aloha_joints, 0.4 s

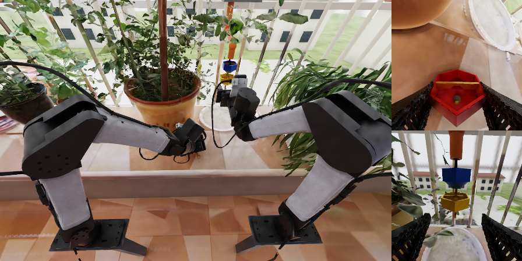R joints 23 98 47 57 23 -2, 473 -180 257, 100 0 10, 0 -100 0, 87. L joints -52 110 61 -2 -17 -55, 323 -27 45, 60 -30 -74, 2 -92 39, 72. Camera -89 -15 568, 70 -2 -72, -2 -100 1
[-0.908, 1.916, 1.061, -0.029, -0.300, -0.961, 0.77, 0.407, 1.715, 0.818, 1.000, 0.395, -0.033, 0.93]

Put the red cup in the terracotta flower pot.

[-0.905, 1.916, 1.043, -0.003, -0.326, -0.971, 0.33, 0.407, 1.715, 0.818, 1.000, 0.395, -0.033, 0.93]
